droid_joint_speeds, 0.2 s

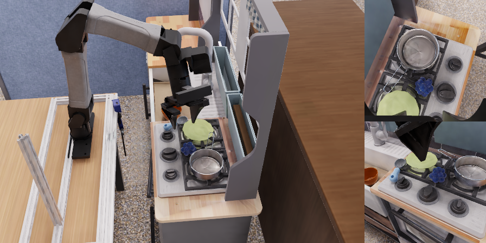R joints -7 95 75 -56 25 60, 321 -78 99, 15 -44 -88, -94 -34 1, 59. Camera 250 -908 899, 6 72 -69, 100 -9 -1

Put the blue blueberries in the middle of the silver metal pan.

[-0.25, 0.19, -0.03, 0.28, -0.18, -0.27, 0.21]
